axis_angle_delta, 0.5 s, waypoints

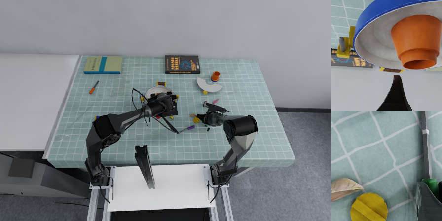R 316 -288 19, 40 -21 -89, -41 -91 2, 15. L 365 3 199, 70 11 -71, -16 99 0, 58. Camera -194 -8 968, 52 -2 -85, -1 -100 2

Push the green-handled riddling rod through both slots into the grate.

right position: -0.2 0.2 2.2; rotation: -0.40 0.06 -0.92 0.4; gripper: 0.0
left position: 0.0 0.0 0.0; rotation: 0.14 0.91 0.39 0.5; gripper: 5.8
